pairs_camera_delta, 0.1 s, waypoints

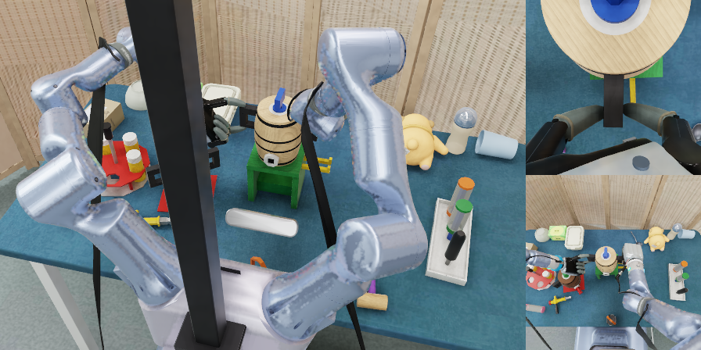R 119 -117 1197, -25 63 74, 27 -69 68, 16, tips 3 79 130, 5 120 136, -7 87 84, -25 86 81, -44 91 80. L -50 -141 1238, 98 -13 13, 0 69 73, 60, tips -1 55 138, 0 135 146, 11 83 87, 29 84 82, 48 90 80. Camera 1050, 0 -69 -72

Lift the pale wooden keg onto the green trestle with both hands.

R: position x=-3 y=-6 z=+1 rotation rx=+0.7 ry=+0.3 rz=+0.0 grip=-6 thumb thumb_x=+0 thumb_y=+0 thumb_z=+0 | L: position x=-2 y=-5 z=+1 rotation rx=-0.1 ry=+0.1 rz=-0.4 grip=-20 thumb thumb_x=+0 thumb_y=+0 thumb_z=+0 index index_x=+0 index_y=+0 index_z=+0
